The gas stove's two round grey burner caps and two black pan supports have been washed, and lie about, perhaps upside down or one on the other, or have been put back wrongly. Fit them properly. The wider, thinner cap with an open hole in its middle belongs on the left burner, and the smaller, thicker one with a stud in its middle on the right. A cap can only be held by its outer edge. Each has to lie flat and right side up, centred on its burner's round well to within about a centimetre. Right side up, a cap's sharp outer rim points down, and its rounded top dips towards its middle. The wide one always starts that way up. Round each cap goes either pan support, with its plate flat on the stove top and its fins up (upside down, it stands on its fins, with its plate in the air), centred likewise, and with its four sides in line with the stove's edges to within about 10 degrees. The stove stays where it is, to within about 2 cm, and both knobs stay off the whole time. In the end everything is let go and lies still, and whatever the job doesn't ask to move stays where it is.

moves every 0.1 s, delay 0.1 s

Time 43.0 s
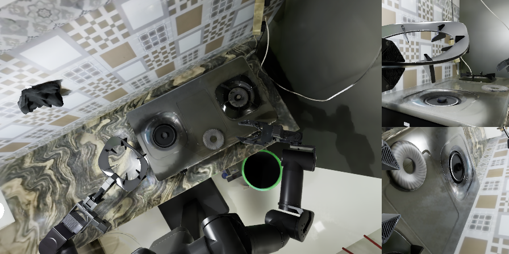C584 R554728268413547517520503598061e585681178 L416714216563506578496600495007e392699096

R493504483501492502500
R493502486501494502500
R494501491501495502500
R496500495e506491503
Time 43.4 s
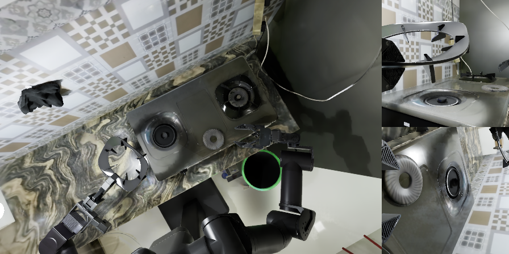C584 R551728262410543509510501599061e586680178 L416714216563506578496600495007e392699096

R496500497501498501500e508488503
R498503492499497499500
R498502493499497500500
R497500494501497501500
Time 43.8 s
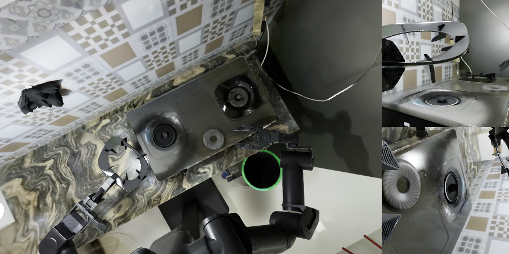C584 R550728260409542506507501600061e588677179 L416714216563506578496600495007e392699096

R496500495501498501500
R496500495501498502500e506490504
R497500497e508487506
R500504496
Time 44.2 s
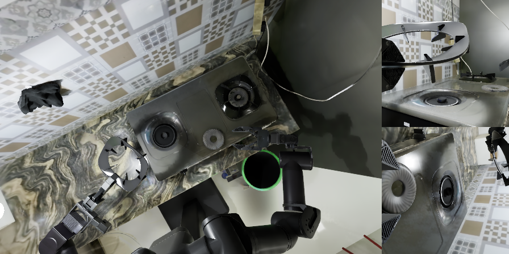C584 R548727258408539504504498600061e589676179 L416714216563506578496600495007e392699096

R500502498
hold
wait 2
R495509499
R491519498
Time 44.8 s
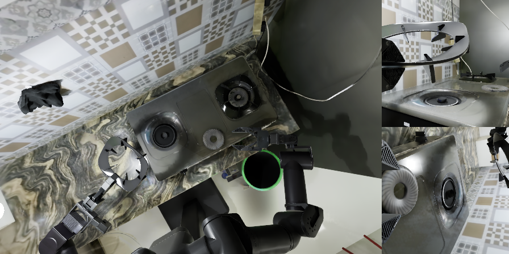C584 R548729258408540503503499600061e589675180 L416714216563506578496600495007e392699096

R486527498
R484531498e492512508
R488522499e495507508
R493515499
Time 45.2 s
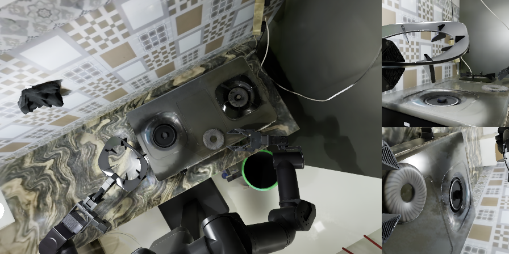C584 R544739256408540503503499600061e587679182 L416714216563506578496600495007e392699096

R495512501
R490508501
R486503501
R479500502
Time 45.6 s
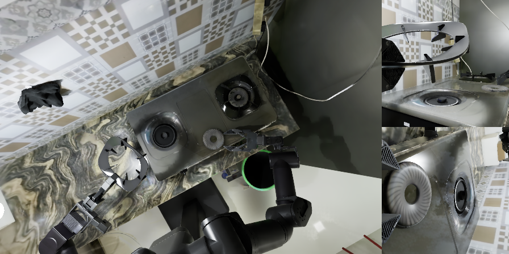C584 R540743257409540503503499600061e585681183 L416714216563506578496600495007e392699096

R475501501
R472501500
R471500500
R471500499
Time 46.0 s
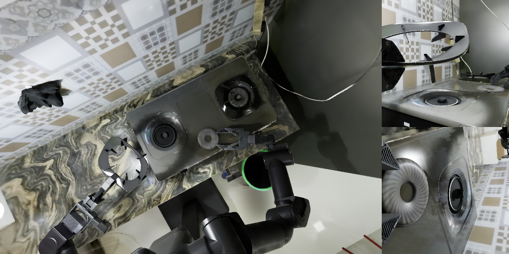C584 R530743258408540504504499600061e585681182 L416714216563506578496600495007e392699096

R471501499
R471501500
R470500501
R470500501
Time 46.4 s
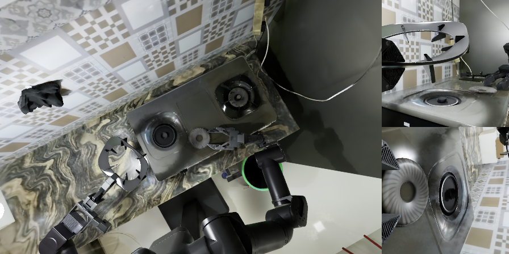C584 R519743259408540504504499600061e585681182 L416714216563506578496600495007e392699096

R470500501
R470500501
R470500501
R470500501
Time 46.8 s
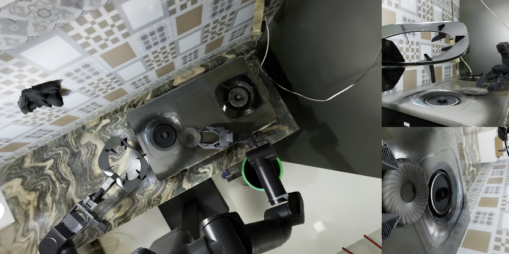C584 R507743260408540504504499600061e584683183 L416714216563506578496600495007e392699096

R470500501
R470500501
R472500502
R481499501
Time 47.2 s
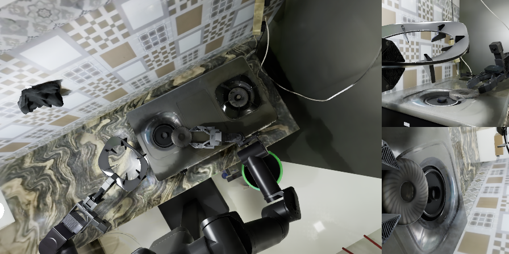C584 R496744260409540504504499600061e582685185 L416714216563506578496600495007e392699096

R485499501
R485500501
R485499501
R488499501
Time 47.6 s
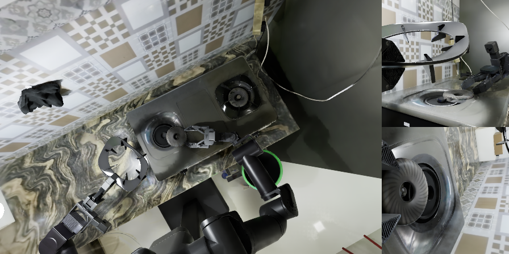C584 R489744261408540503503499600061e581686186 L416714216563506578496600495007e392699096

R491500501
R492500501
R493500501
R493500501
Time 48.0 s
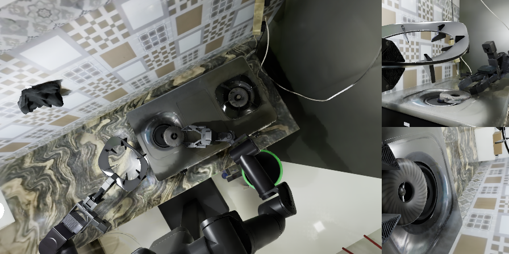C584 R486743261408540503503499600061e580687187 L416714216563506578496600495007e392699096

R493500501
R493500501
R496500500
hold
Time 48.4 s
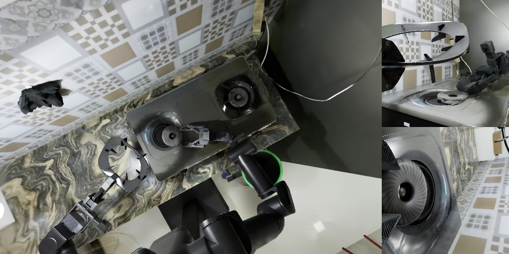C584 R484743261408540503503499600061e579688188 L416714216563506578496600495007e392699096

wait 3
R500501500
R502501500
R503502500
R504502500
R504502500
R493501500
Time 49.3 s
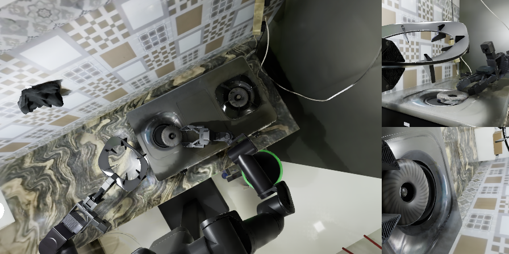C584 R484744261408540503503499600061e579688188 L416713216563506578496600495007e392699096

R485501501
R487500500
R488500500
R488500501
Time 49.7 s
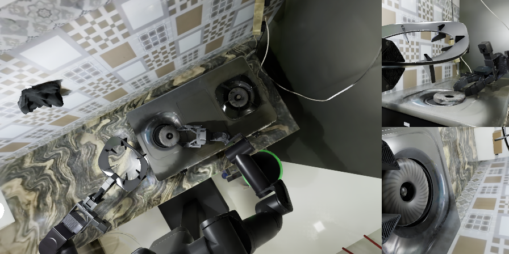C584 R480744262408540503503499600061e578689189 L416713216563506578496600495007e392699096

R488500500
R492500500
R493500500
R494500501
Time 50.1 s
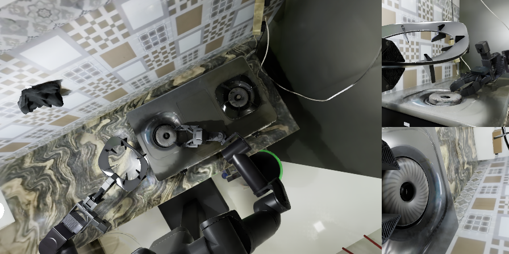C584 R476744262408540503503499600061e576690190 L416713216563506578496600495007e392699096

R494500501
R494500501
R494500500
R495500500
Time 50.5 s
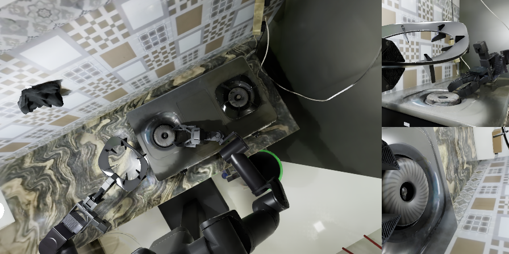C584 R474744262408540503503499600061e575691190 L416713216563506578496600495007e392699096

R497500500
hold
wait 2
R500499500
R501497500
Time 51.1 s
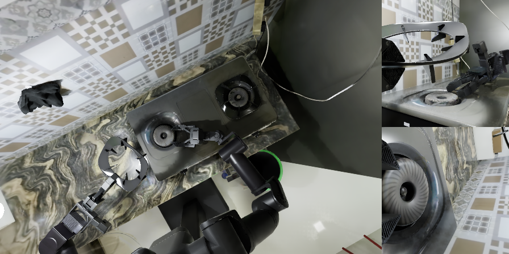C584 R473744262408540503503499600061e575691191 L416713216563506578496600495007e392699096

R502492500
R504489501
R506486501
R507485501
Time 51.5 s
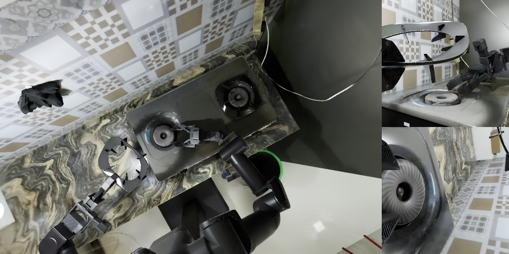C584 R473741262408540503503500600061e577690190 L416713216563506578496600495007e392699096

R514480500500500499519
R522475500500500499519
R523478500500500500515
R519483500500500500506
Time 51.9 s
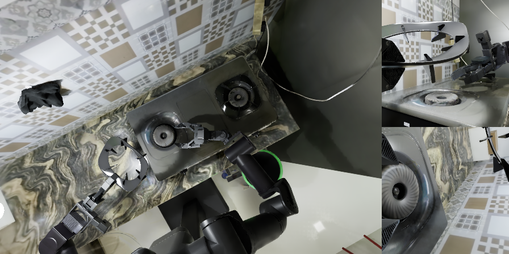C584 R479732262408540503503500600076e581685189 L416713216563506578496600495007e392699096

R511491499
R504497500
hold
hold
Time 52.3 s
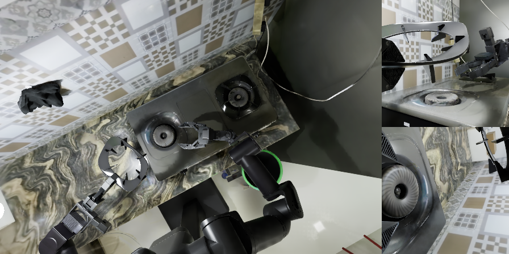C584 R482729262408540503503500600079e583683187 L416713216563506578496600495007e392699096

hold
L506495499501501499494e501500499
L520483498505504493494e500501501
L537466495510509486494e499501505
L547455490513513480494e497502509
L548446484514514476494e497502510
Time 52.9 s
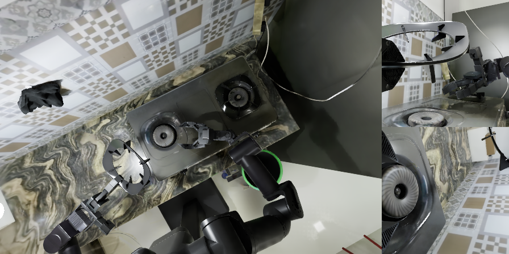C584 R482729262408540503503500600079e583683187 L426703215568488572511599505007e392700097

L543445478513515474494e497502510
L534449475511514475494e497502510
L523457477509512477494e497502509
L514468481507509482494e497501507
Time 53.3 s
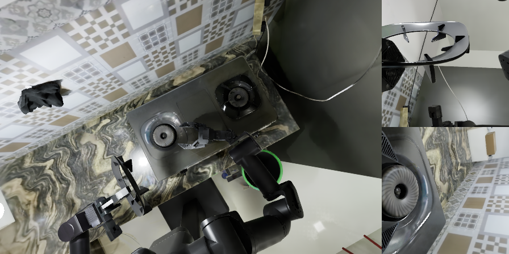C584 R482729262408540503503500600079e583683187 L440681206569450553549586518007e391700101

L508483488503506489494e498501505
L504494495501503496494e499500502
L502500498
hold
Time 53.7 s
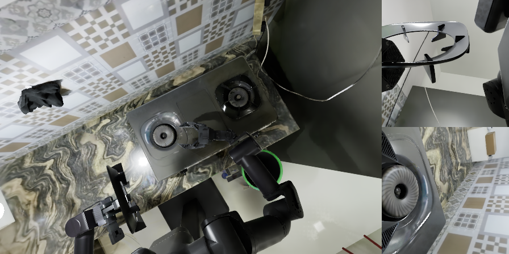C584 R482729262408540503503500600079e583683187 L443674202564438546562577518007e390701103

L502501499
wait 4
R496498496499499502500e499501500
R484491486496497508500e495506499
R467480474493494517500e489513498
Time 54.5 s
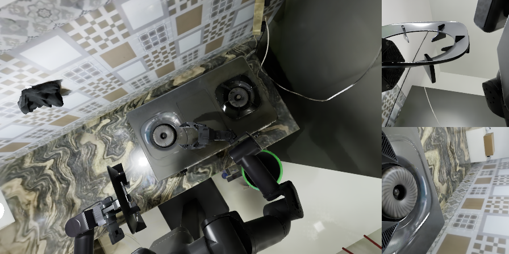C584 R481728260407537501502501600079e583684187 L443674202564438545561577518007e390701103

R455467465491492525500e483520498
R450455460489491531500e477524498
R450444459488491536500e472527499
R456437462488491539500e468528501
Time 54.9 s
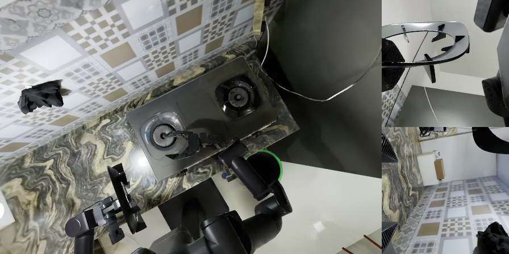C584 R464712246401498488488514598079e576691187 L443674202564438545561577518007e390701103

R465435467488492539500e464527503
R474438473488493538500e462525504
R482444478489494536500e461523505
R487454484490495532500e461519506
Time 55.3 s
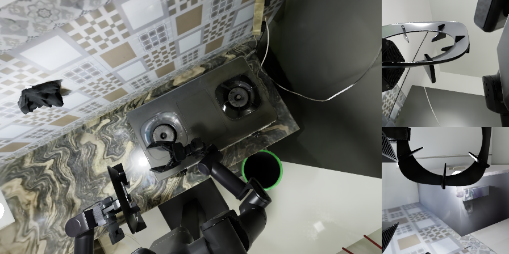C584 R453685234419443484469518593079e563701187 L443674202564438545561577518007e390701103

R490464487491496527500e465515507
R491476492490497521500e469512505
R500500500500500500500
R500500500500500500500
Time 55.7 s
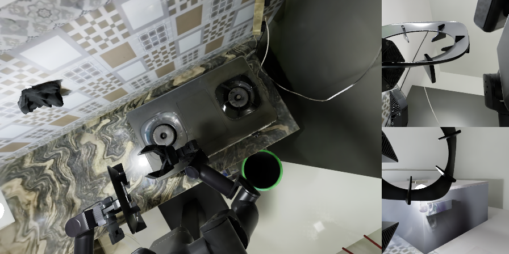C584 R452674231434427483463513592079e556705189 L443674202564438545561577518007e390701103

R503497500498499505500
R502498500
hold
hold
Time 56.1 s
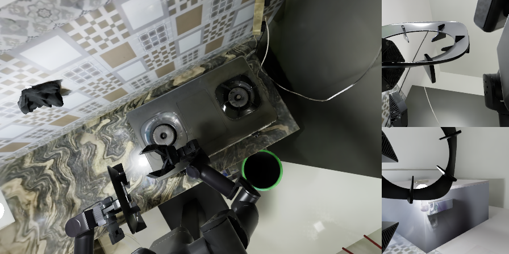C584 R453674231435426484462514591079e556705188 L443674202564438545561577518007e390701103

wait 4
R498494500
R496488499
R491484495498496502500
R486484493495493503500
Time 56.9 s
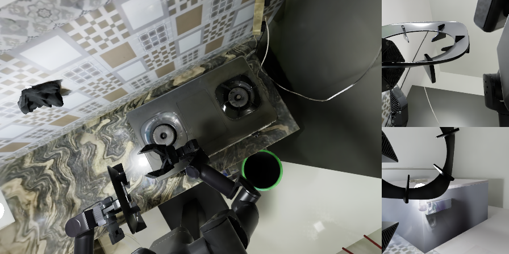C584 R452671232436425484461514591079e555705189 L443674202564438545561577518007e390701103

R486488493495494503500
R490491494497495502500
R494495497498497501500
R498498498
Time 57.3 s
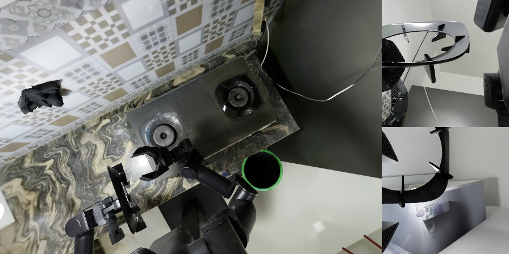C584 R448667230439422484454517587079e553706190 L443674202564438545561577518007e390701103

hold
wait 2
R496496498499499501500
R493492497499500502500
R488486496499500503500
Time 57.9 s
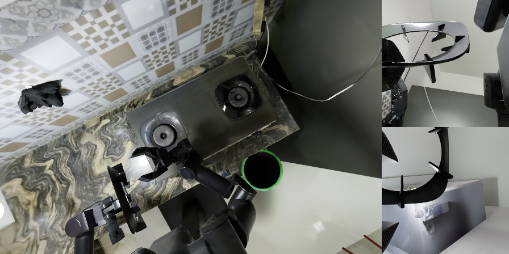C584 R447666229440422484453518587079e552706190 L443674202564438545561577518007e390701103

R485482495498500504500
R486481495499500504500
R488483496499500503500
R492487498
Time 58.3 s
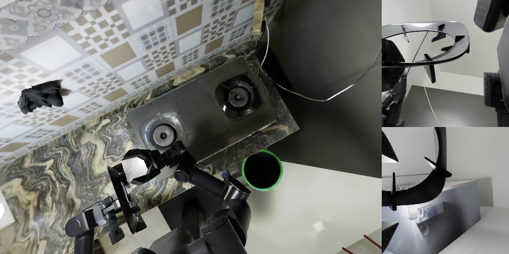C584 R441659228444419486453518587079e547708190 L443674202564438545561577518007e390701103

R495491497500499502500
R497495498500500501460
R498498499500500500460
R500500500500500500460
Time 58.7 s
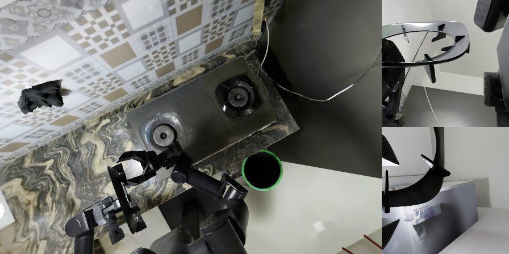C584 R439656227445418487453517586064e545709190 L443674202564438545561577518007e390701103

R500500500500500500460
R500500500500500500460
R500500500500500500460
hold
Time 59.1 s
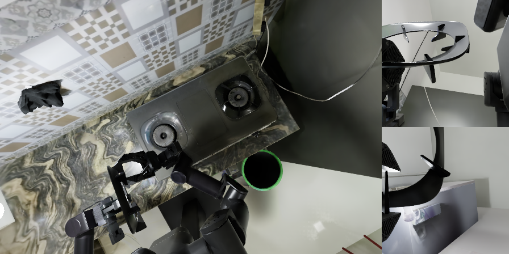C584 R439656227445418486453517586056e545709190 L443674202564438545561577518007e390701103

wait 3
L500500500500500500527
L500500500500500500527
L500501501500500500522
L500502501499500501509
L500502501
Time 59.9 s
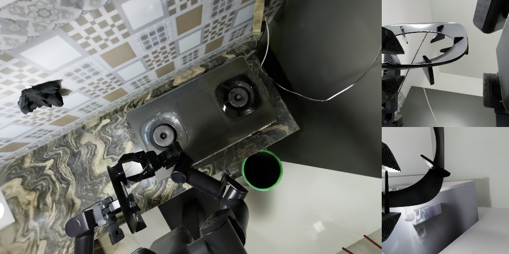C584 R439656227445418487453518586056e545709190 L443674202564438545562577518031e390701103

hold
hold
hold
L496504499
L494506496
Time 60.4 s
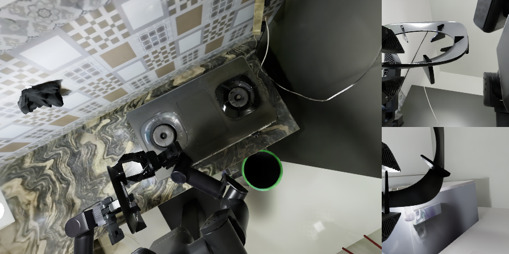C584 R439656227445418486453518586056e545709190 L443674202564438545561577517032e390700102

L495505496
L495505496
L494506496
L494506496
